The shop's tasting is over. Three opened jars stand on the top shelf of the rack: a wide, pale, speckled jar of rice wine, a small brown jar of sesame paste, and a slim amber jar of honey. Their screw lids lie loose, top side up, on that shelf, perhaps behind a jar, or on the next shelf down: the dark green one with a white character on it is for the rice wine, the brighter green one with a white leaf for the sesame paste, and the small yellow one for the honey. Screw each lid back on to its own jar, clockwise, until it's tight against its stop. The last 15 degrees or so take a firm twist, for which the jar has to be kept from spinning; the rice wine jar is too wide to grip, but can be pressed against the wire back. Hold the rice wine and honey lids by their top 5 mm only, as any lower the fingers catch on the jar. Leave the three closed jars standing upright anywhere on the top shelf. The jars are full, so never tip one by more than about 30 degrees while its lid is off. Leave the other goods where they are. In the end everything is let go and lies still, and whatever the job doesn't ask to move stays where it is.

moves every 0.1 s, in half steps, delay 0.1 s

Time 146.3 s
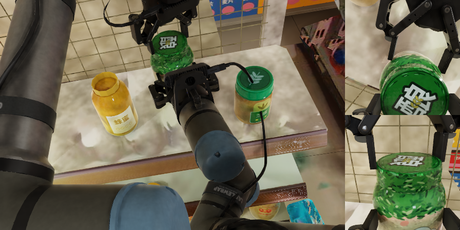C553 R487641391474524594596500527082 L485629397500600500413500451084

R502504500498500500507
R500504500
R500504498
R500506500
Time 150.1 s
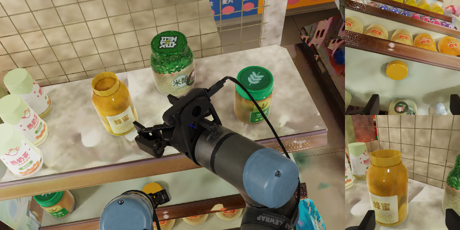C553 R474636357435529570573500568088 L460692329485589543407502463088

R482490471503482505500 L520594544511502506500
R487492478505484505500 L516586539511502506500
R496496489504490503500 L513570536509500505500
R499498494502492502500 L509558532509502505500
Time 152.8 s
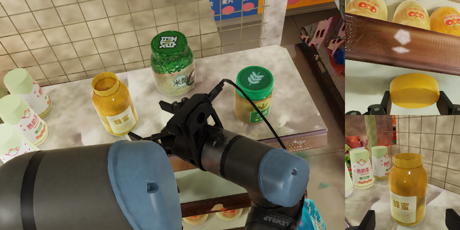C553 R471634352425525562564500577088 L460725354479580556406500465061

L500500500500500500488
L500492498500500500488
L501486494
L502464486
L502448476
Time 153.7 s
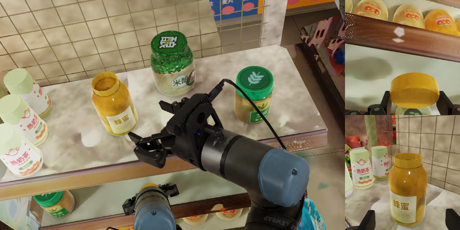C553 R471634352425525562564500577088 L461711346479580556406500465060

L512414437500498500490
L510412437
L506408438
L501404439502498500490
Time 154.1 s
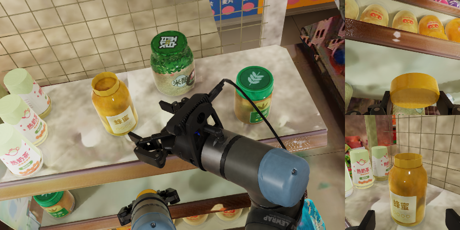C553 R471634352425525562564500577088 L463695334478580555407500464060

L491392442
L482382445502496500490
L462376458
L453376466500494500490
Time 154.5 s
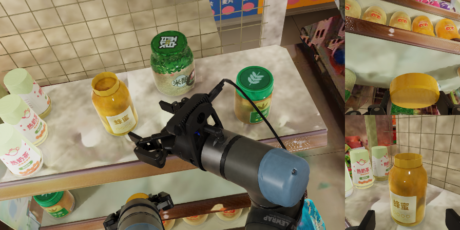C553 R471634352425525562564500577088 L461676324477580555407500462060

L435382486
L431390499500494500490
L418410534
L412424559500496500490
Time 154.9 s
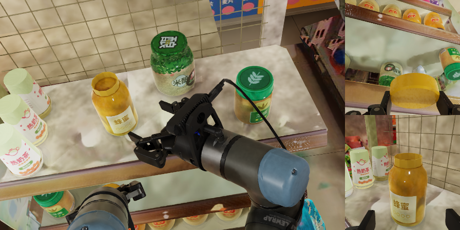C553 R471634352425525562564500577088 L449655322476580555409500459060

L415460592
L422484609500496500490
L433512619
L437516616500496500490
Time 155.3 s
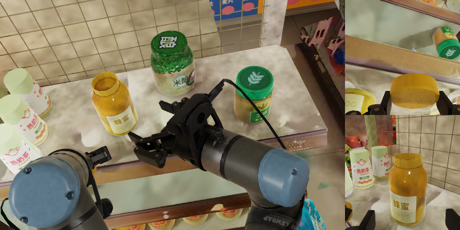C553 R471634352425525562564500577088 L436648335475580554409500458060

L458534585
L477546557
L494542523
L498530514
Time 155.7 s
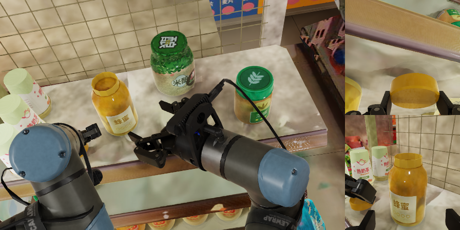C553 R471634352425525562564500577088 L428654352474580554410500457060

L499512504
L500508502
hold
hold
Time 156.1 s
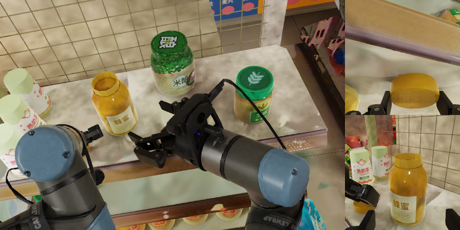C553 R471634352425525562564500577088 L427657354474580554410500457060

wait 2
L500502500500498500514
L500500500500498500512
L500492500500498498512
L500480500
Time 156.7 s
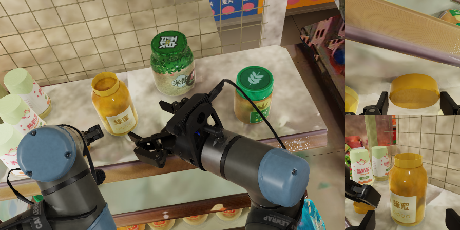C553 R471634352425525562564500577088 L427657354473580554410500456070

L499462492494486487500
L501452482488474476500
L499452465478456462516
L499462455473448455516
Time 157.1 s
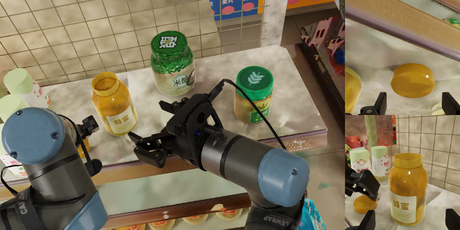C553 R471634352425525562564500577088 L428651351477585547416506447073

L492470474467440454515
L486474500462440458500
L498480524459444465500
L512480528458448469500
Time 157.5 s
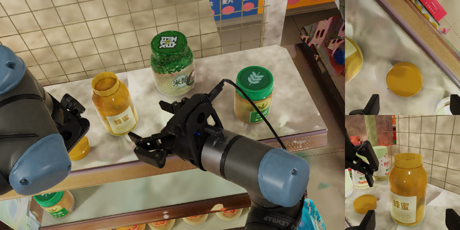C553 R471634352425525562564500577088 L426645348490597521443511419088

L519486521469462481500
L510492512478474486500
L504498501491488495500
L500498502496494497500
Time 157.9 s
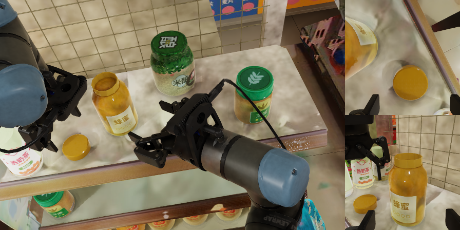C553 R471634352425525562564500577088 L429643351500600501463501407088

hold
hold
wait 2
R484504514500504500500 L500512502
R468510525 L497526504
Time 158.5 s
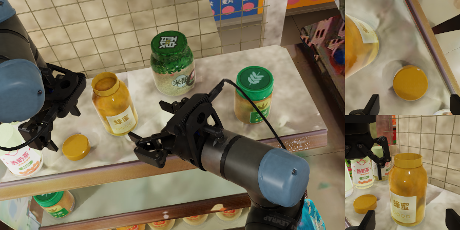C553 R471634352425525562564500577088 L429643351500600500465500406088

R440518547502506500500 L497546504
R426522559500506500500 L495552503
R423524565 L498552502
R432522560 L498544500
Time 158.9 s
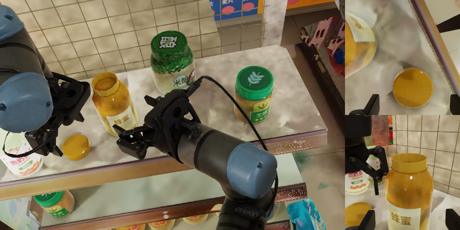C553 R463637359427524564566500575088 L428650352500600500465500406088

R446520548 L498532500
R453518541 L498522500
R467512529 L498512500
R474508522 L500508500
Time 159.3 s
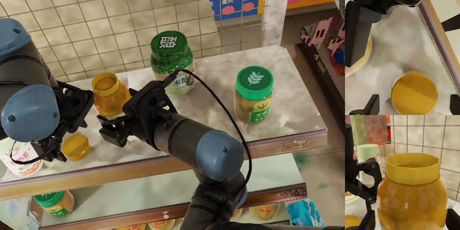C553 R451641369428525565567501574088 L428656352500600500465500406088

R486504510502498500472 L500504500498500500460
R493504505500498500472 L500502500500500500460
R500502500500500500474 L500502498500500500461
R500502500500500498478 L500500500500500500477
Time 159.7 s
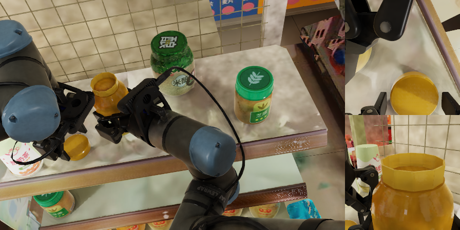C553 R449641371427524564566500575083 L428657352500600500465500406066

R500502500500500498478 L500502500498500500487
R498502500500500498478 L498500500500500500487
L500490500500500500487
L500480500
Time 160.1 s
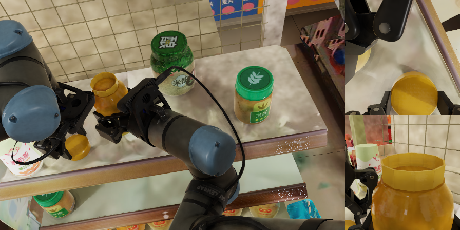C553 R449641371427524564566500575083 L428657352500600500465500406061

L505438497500496500490
L507406495500492500490
L513370492500490500490
L518364491500490500490
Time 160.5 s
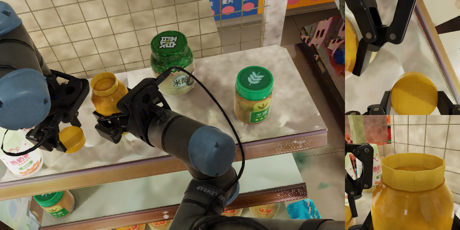C553 R449641371428524565567500575083 L429645351500600500467500405061

L534364505500490500490
L548370520500488500490
L571396550500488500490
L585416566500488500490
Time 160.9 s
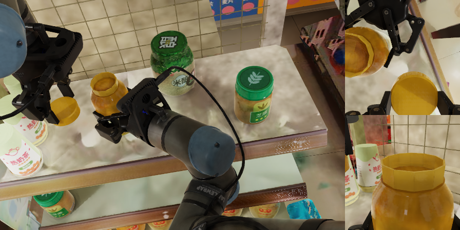C553 R449641371428524565567500575083 L435621353500600500474500403061

L592468583500488500490
L590502583498488500490
L558528556498492500490
L528522527500494500490
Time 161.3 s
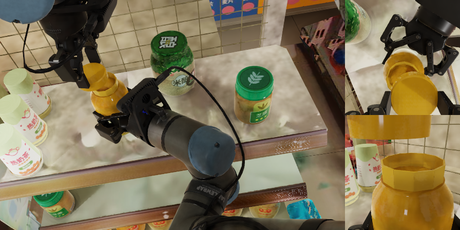C553 R449641371428524565567500575083 L451615366501600500481500402061

L502512502
L502506500
hold
hold
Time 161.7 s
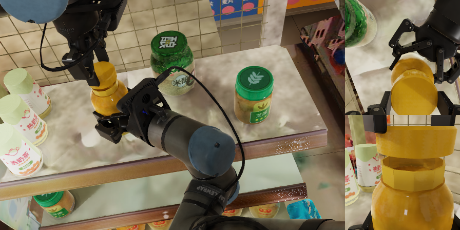C553 R449641371428524565567500575083 L453617368500600500483500401061

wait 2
L500508498
L499514496
L499520496
L498518498
L498516500
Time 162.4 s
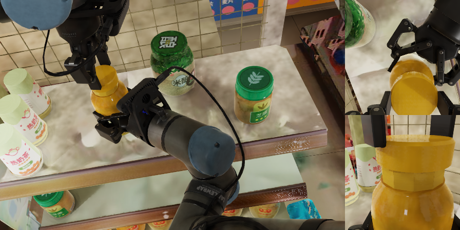C553 R449641371428524565567500575083 L453620368500600500483500401061

L500512500
L500508500
L500506500
L500506500
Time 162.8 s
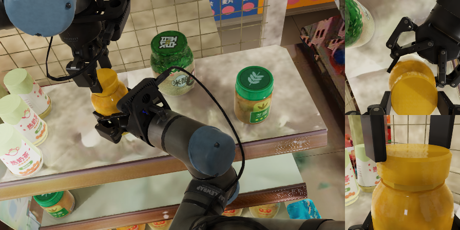C553 R449641371428524565567500574083 L453622368500600500483500401061

L500508500
L500508498
L500506498
L500506498
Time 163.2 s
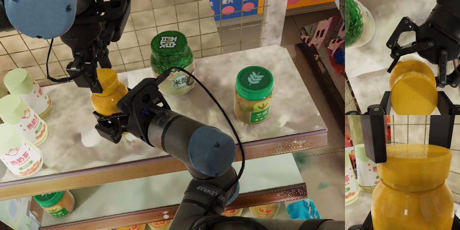C553 R449641371428525565567500574083 L453622368500600501483501401061

L500506498
L500506498
L500506498
L500506498
L500506498
L500506498
L500506500
L500506500
L500506498
L500506498
L500506498
L500502500498506500490
L500496500498512500490
L500496498498550500490
L500498500498582500490
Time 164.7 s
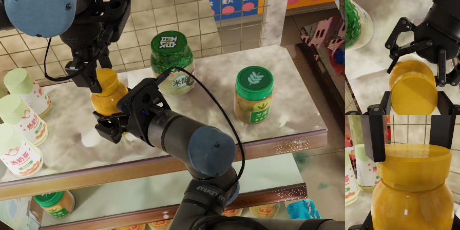C553 R449641371428525565567500574083 L453622368500600500477500403061

L500502500500594500490
L500504500500580500490
L500506500500546500490
L500506500500520500490
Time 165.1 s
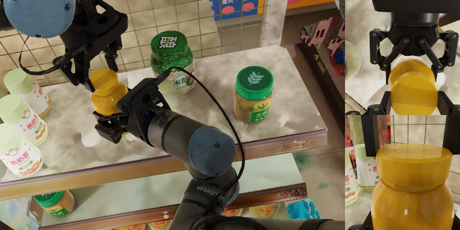C553 R449641371428525565567500574083 L453622368500600500433500426061

L498506498
L498506498
L498506498
L500506498
